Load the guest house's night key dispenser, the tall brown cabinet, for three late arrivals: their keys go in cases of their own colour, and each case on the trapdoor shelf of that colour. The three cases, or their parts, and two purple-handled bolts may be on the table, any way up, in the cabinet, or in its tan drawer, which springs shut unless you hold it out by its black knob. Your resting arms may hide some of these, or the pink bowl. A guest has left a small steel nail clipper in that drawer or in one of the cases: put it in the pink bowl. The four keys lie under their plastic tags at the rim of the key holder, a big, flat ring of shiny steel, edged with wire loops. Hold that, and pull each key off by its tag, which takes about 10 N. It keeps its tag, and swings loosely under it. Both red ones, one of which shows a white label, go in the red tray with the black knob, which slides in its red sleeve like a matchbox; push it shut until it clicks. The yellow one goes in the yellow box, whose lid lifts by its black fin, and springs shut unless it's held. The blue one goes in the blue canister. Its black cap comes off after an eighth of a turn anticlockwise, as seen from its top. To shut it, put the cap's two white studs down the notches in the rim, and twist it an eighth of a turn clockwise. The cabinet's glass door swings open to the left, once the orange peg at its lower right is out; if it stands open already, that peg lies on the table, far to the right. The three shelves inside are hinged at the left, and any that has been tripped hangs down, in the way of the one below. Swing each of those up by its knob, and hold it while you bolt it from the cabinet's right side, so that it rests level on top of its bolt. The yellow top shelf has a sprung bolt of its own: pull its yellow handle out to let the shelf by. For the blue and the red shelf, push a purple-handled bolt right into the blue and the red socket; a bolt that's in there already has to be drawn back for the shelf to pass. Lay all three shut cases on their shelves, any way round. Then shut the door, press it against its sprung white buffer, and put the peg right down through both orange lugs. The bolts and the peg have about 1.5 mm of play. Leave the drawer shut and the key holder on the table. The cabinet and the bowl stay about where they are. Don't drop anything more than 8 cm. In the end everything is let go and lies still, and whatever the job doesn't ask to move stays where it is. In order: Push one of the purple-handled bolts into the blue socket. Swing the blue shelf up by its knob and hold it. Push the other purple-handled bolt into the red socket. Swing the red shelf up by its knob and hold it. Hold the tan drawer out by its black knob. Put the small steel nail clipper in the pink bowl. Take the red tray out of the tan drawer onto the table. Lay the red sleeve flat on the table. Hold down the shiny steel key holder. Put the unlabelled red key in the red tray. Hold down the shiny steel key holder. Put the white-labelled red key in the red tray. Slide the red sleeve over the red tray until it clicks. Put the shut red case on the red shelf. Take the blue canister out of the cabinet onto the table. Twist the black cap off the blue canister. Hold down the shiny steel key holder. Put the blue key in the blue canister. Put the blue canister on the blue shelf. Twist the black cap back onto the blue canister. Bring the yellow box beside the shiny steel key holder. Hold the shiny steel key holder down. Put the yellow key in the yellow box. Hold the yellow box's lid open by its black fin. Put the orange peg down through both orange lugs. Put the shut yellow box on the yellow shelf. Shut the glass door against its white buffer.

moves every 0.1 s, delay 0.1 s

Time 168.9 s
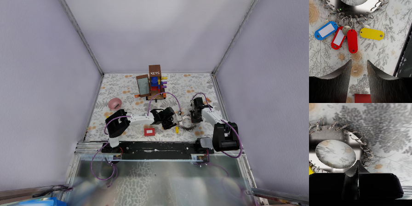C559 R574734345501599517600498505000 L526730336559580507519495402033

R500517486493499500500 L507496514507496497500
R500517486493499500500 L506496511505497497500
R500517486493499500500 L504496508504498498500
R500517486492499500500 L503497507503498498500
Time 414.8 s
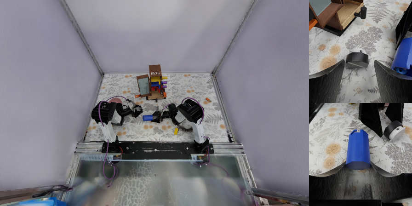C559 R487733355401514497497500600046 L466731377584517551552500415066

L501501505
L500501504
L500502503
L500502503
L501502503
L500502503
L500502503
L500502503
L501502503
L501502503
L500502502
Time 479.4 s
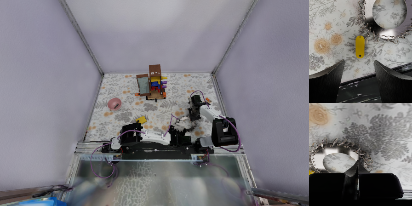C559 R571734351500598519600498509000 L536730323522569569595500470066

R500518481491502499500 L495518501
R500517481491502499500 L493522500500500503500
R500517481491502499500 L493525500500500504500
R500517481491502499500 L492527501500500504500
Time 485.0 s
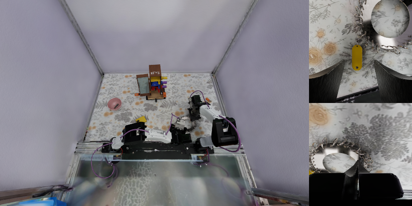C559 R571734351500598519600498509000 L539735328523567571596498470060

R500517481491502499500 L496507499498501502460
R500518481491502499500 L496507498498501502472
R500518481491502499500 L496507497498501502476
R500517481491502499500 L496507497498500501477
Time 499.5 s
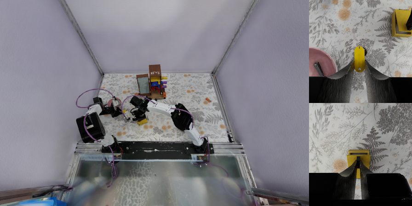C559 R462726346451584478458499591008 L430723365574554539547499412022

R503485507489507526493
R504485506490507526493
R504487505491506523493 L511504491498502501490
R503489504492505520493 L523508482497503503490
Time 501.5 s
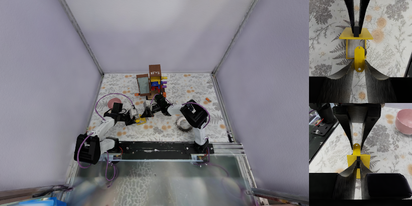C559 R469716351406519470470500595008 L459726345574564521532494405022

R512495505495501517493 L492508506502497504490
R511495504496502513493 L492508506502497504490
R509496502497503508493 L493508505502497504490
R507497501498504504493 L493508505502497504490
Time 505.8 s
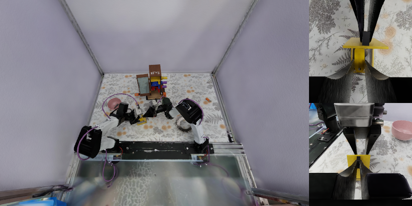C559 R473715352405501469469500595008 L466732351573564525534499406022

R499498501 L501510496
R499498501 L500505496
R499498501 L500505496
R499498501 L500505496498499501514
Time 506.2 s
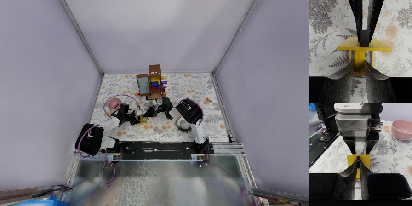C559 R473715352405501470470501595008 L466734350573564525533499406022

R499498501 L500505496498499501508
L499505495497499501507
R500498499 L500504496497499501500
L500504495497499502500
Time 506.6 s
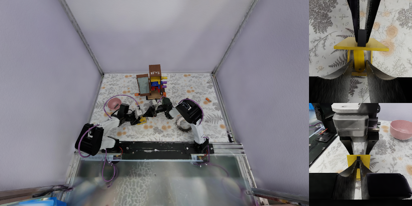C559 R472715353404501471471501596008 L466734350573564525534499406029

L500504495497499502500
L500504495497499502500
R500499499 L499504496497499502500
L494494496498499501500
L488483496499499501500
L482479493
L482478492
L485481492
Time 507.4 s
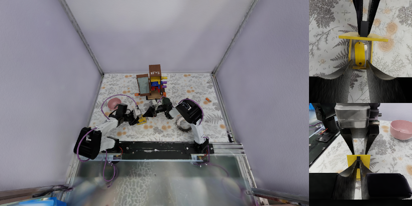C559 R472715353404501471471501596008 L463732350571565528537499407029

L489485490498504500500
L493485492499504499500
L497482495501505497500
L499480498502505496500
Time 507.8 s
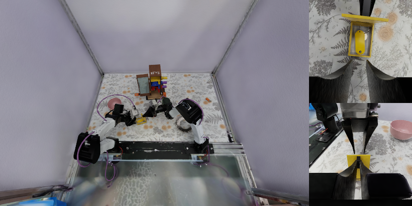C559 R472715352404501471471501596008 L457731347569568526538497408029

L499480499503505496500
L499480499503504496500
L501480499503504496500
L503482500503504496500
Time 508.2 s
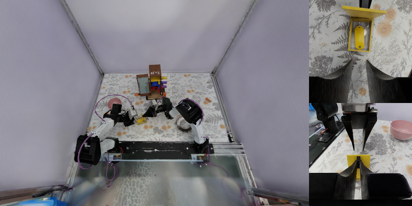C559 R472715352404501471471501596008 L455729346569568526538496408029

L506483502503504496500
L506484503503504496500
L507484504504504496500
L507484505504504496500
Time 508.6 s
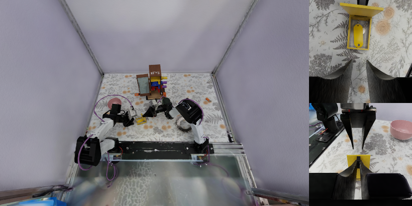C559 R472715352404501471471501596008 L454729345569568525538496407029

L507484505504504495500
L507484505504503495500
L507484505504503495500
L507484505503503496500
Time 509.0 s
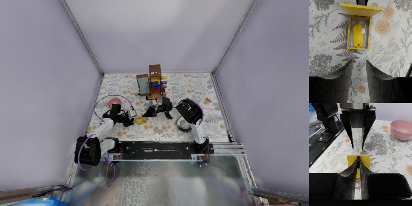C559 R472715352404501471471501596008 L454729345569568525537496407029

L506484505503503496500
L506484505503503496500
L506484505503503496500
L506485505503503496500
L507485505504503496500
L506485505504503496500
L506485505504503496500
L506485505503503496500
L507485505504503496500
L506485505504503496500
L506485505504503496500
L506485505503503496500
L506485505503503496500
L506485505503503496500
L507485505504503496500
L507485505504503496500
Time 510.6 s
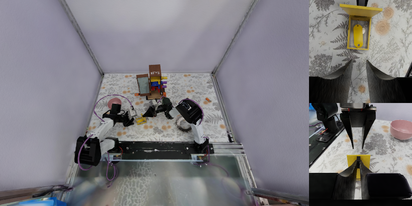C559 R472715352404501471471501596008 L454728345569568525537496407029

L506487504503503496500
L505489503503503496500
L505489503503502496500
L505489503502502497500
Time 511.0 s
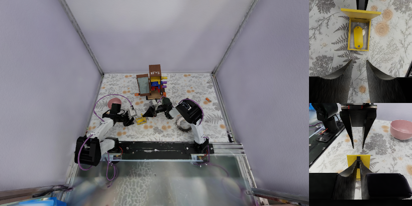C559 R472715352404501471471501596008 L455728345570567525536497407029

L505490503502502497500
L504490503502502497500
L504490503502502497500
L504490502502502497500
R495496499503500496493 L493485510503502494500
R490493498505500492493 L481479517504503492500
R486491498507500489493 L473476522504504490500
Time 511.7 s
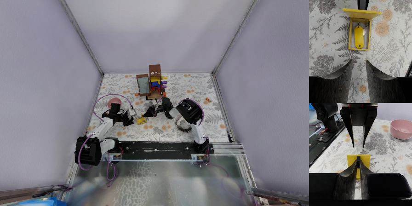C559 R472714352404502471471501596008 L453726347570566526537497407029

R485496498507500487493 L472474521505507489500
R487508498506501484493 L475474515506510488500
R492518498504502482493 L477473513506510487500
R494521497504502481493 L478472512507509486500
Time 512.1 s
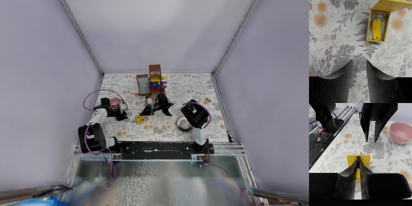C559 R468709352405514471470497595008 L440721356574561529539497408029

R495518496505501481493 L478471512506509486500
R494514495505500482493 L479471512506508486500
R494517495506500480493 L490476506504507488500
R494521494506500477493 L502482498503505490500
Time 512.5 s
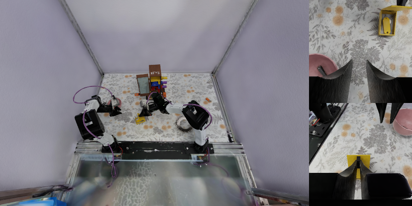C559 R465713351409531473471498596008 L429716364580553529534500406029

R494522494507500475493 L511486492501504492500
R495524494507500474493 L511488493500502493500
R497530495506501473493 L509489495500501494500
R500539496505501471493 L508489497500500495500
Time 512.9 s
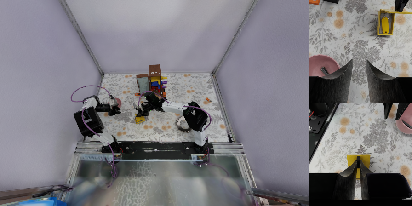C559 R461711350416549476470495595008 L429714363582550527530501405029

R502544496505502470493 L507490497499500495500
R503543496505501470493 L507490497499499495500
R504540495505501470493 L507490497499500495500
R504538496505500470493 L507490497499500495500
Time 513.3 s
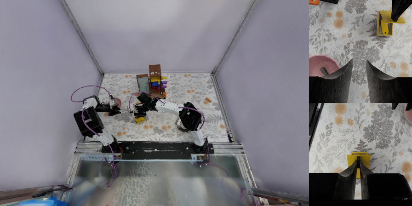C559 R458716349429568482471495596008 L429714363583550526530501405029

R506538496505501471493 L507490497499499495500
R508538496505500472493 L507490498500499495500
R511535496504500476493 L507490498500499495500
R512533497503500477493 L507490498500499495500
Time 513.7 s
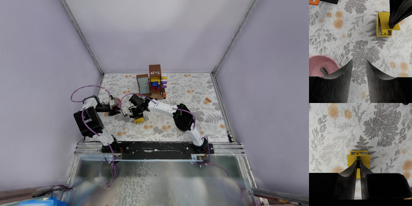C559 R456721349445582487470495595008 L429714363583550526530501405029

R512531497503500478493 L507490498500499495500
R510531497503500478493 L507490498500499495500
R510529496502500482493 L507490498500499495500
R512526495500500486493 L507490498500499495500
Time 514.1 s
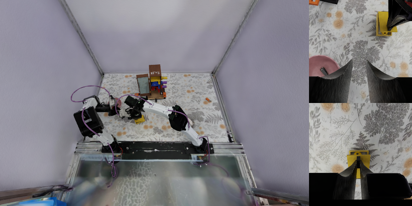C559 R456724349457590492470495595008 L429714363583549526530501405029

R513523496499500489493 L506491498499500495500
R510520498499500492523 L505492497500500497500
R507520498499500493523 L503493498
R505519498499500494520 L501495500
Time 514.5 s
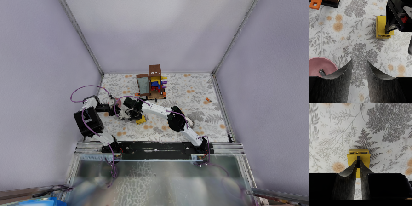C559 R458725348463592493470496595018 L430713362584546527531499405029

R505519498498499494500 L501495500
R505519497498499494500 L500496500
R505519497498499494500 L500497500
R505521497498499494500 L500497500
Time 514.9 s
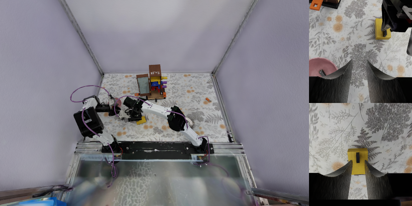C559 R458725349463593493470495595029 L430712362585546527531499405029

R505522497498499494500 L500497501
R505522497498499494500 L500497501
R505522497498499494500 L500497501
R505522497498499494500 L500497501
R505522497498499494500 L500497501
R505522497498499494500 L500497501
R505520497498499495500 L500497501
R504514497499499496500 L500498501
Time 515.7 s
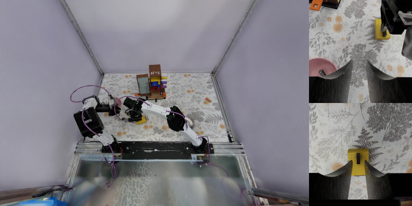C559 R458728348465593492470497595029 L430712362585546527531499405029

R502506498
R501501498
R501501498
R501501498
R501501498
R501501498
R501501498
R501501498
R501501498
hold
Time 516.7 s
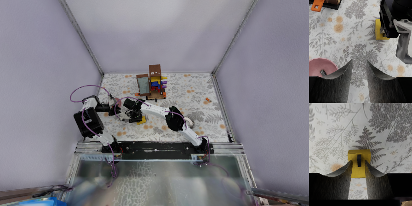C559 R459730348467594492470498595029 L430711362585546527530500405029

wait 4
R501502499
R505491502499501500500
R508480506
R511472506
R509465506
R521472511500503502507
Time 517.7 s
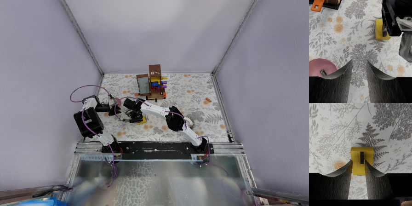C559 R461728347470595490469500595029 L430711362585546527530500405029

R533479514500505502507
R543484516500507502506
R531483517502506504500
R525482519503505507500 L511505492500500500540
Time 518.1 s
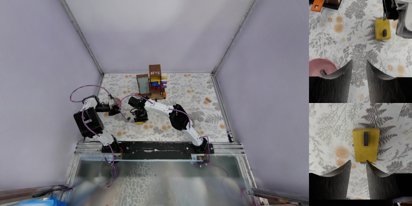C559 R473727349475596489473504596036 L430711362585546527530500405029

R525484519504505507500 L523510484499500500540
R534486519503505505500 L533516476499500500531
R524484518503505506500 L527515480
R523483520504505506500 L523515485498498499500
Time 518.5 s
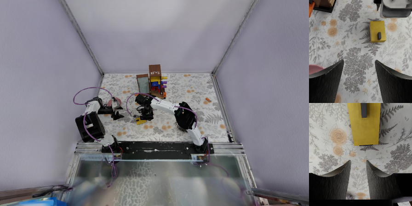C559 R484727353475596490479504598036 L437713357585547525528502404070

R526485518504505506500 L522516488497497498500
R536488518503506504500 L528519483497497498500
R526487516503505504500 L522514487497497498500
R526486519504505505500 L520513490498496498500
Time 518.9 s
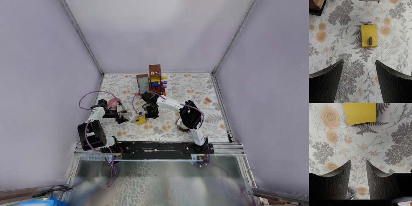C559 R494726357475596492484504599036 L445716351585547524526501404071

R528488518504504505500 L520515491497495498500
R538490517503505503500 L526520486497496499500
R528488515503504503500 L520515490497497499500
R528488517503505504500 L512517500498495500500
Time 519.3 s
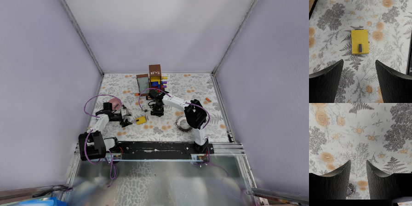C559 R504726361474596494489503599036 L454719346586545523525501403071

R530490515503504503500 L507522506497494501500
R539492515502505502500 L509529503497494502500
R529490513503504503500 L506525503497495503500
R531490514503505503500 L500517507499494503500
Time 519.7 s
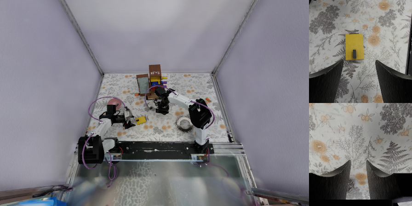C559 R514725365474597496495503600036 L458723344587544522525498403071

R532490511502504502500 L496510510501494503500
R539492512501505501500 L495510508500495503500
R531492511501504502500 L495511504499496503500
R534492510501504501500 L495512503499496504500
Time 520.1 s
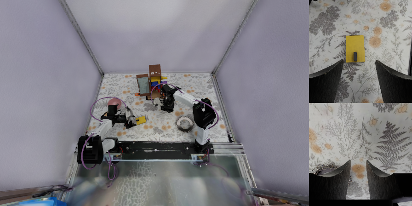C559 R524725369474597498500502600036 L459723346587544523526499404071

R535493508501504501500 L495512502498496504500
R541492509501505501500 L494512502498496504500
R533492507501504501500 L494512502499496503500
R534492509501504501500 L494512502499496503500
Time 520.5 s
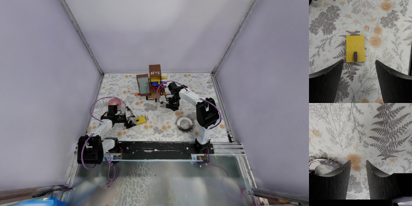C559 R535725373475597500506502600036 L459723346587544524527499404071

R534492509501503501500 L495512502499496503500
R540493510501504500500 L495512502499496503500
R533493508501504501500 L495512502499496503500
R533492510501504500500 L495512501498496503500
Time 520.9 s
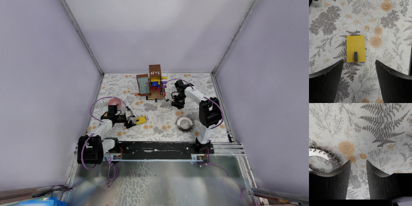C559 R545724377475597501511501599036 L459723346587544524527499404071

R532491512502503500500 L495513501498496503500
R538490516502504500500 L495511501498497503500
R532490516503504500500 L496509502499497503500
R534491517502505500500 L496509502499498503500
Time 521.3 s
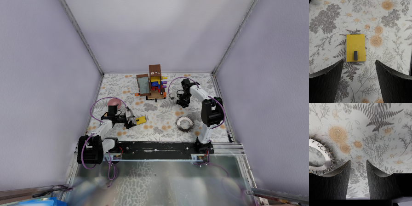C559 R556723380476597503516501599036 L459724346586544525528499404071

R535495515501504499500 L496509502499498503500
R541497516500505499500 L496508501499498502500
R534499512500504499500 L496508501499498502500
R536499511500504499500 L496508501499498503500
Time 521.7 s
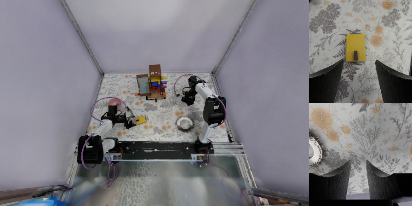C559 R566722385477597506521499598036 L459724346586545525528499404071

R535498512500504499500 L496508501499498502500
R541497516500505499500 L496508501499498502500
R534498512500504499500 L496508501499498502500
R536498510499505499500 L496508501499498502500
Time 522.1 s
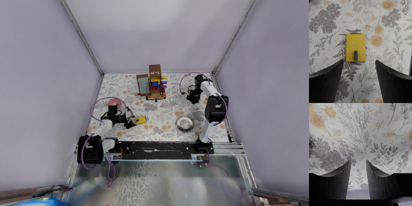C559 R577722389478597508526498596036 L459724346586545525528499404071

R535498510499504499500 L496508501499498502500
R541497514500505499500 L497507501499498502500
R534499510500504499500 L497506501500498502500
R536499509499505499500 L498503502
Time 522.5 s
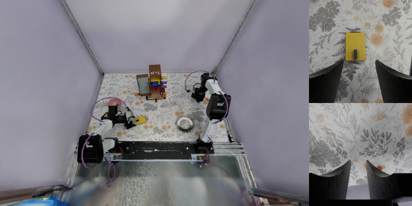C559 R588722393480597509531497595036 L458725346585546525529498404071

R536498509499504499500 L498501502
R542498513499505499500 L499501502
R546499511499506499500
R544499508498506500500
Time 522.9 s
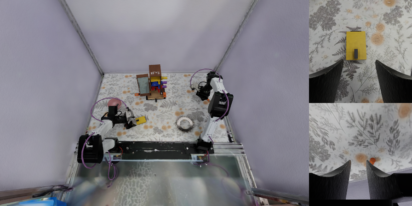C559 R599722398481598511536496593036 L458726346585546525529499404071

R536499506498505500500
R527499504498504500500
R521499502498503500500
R516503500498502500500 L499500500
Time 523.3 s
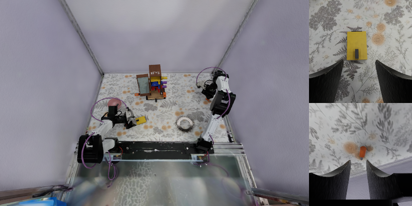C559 R610723401483598512541496591036 L458726346585546526529500404071

R513506501 L500499501
R510508500 L500498501
R509508501499502501500 L500498502
R509507502 L500497502
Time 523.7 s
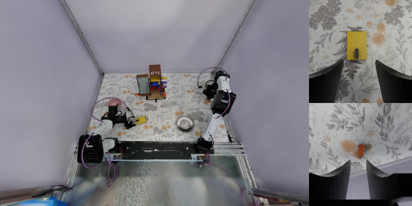C559 R612725401483598510541498591036 L458726346585547526530499405071

R510506504 L500497503
R510506504501503500500 L500496503
R509504504 L500496503
R507502504 L500495503
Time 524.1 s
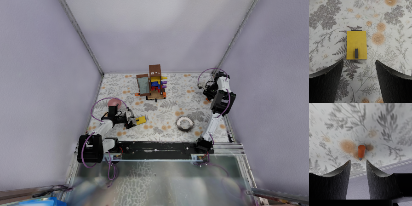C559 R613727401482598509542500591036 L458726346585547526530498405071

R507500503 L500495503
R507500503 L500495503
R507500503 L500495503
R506500503 L500495503
R507500503 L500495503
R507500503 L500495503
R506500503 L500495503
R507500503 L500496503
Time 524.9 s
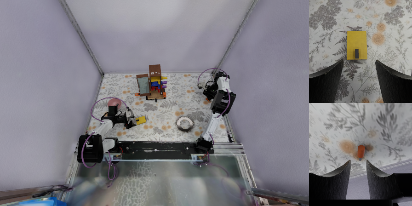C559 R613727401483598509542499591036 L458726346585547526530499405071

R507500503 L500498501
R507500503
R506500503
R506500503
R506500502
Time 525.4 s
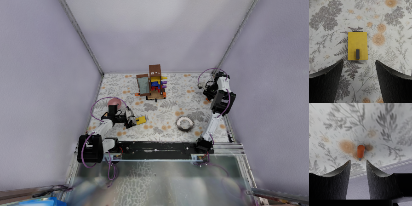C559 R614727401483598509542499591036 L458725347585547526530499405071

R505499502
R504499503
R504499502
R504499502
R504499502
R504499502
R504499502
R504499502
R504499502
R503500502
R502500502
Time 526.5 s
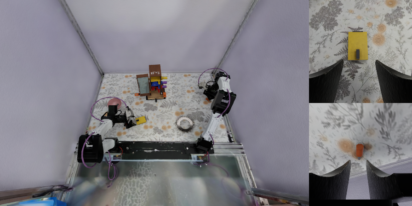C559 R615727401483598510543499590036 L458725347585547526530499405071

hold
hold
hold
hold
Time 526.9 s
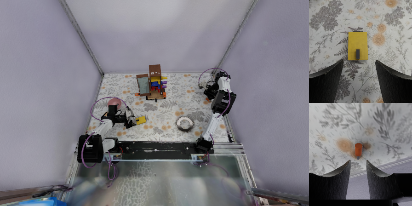C559 R615727402483598510543498590036 L458725347585547526530499405071

R497507500 L502506502
R495513501499502500500 L503510503500499500500
R493518501 L505514503
R492520498497502501500 L505516501
R492521496497502501500 L505519498
R492519497497502501500 L504519497
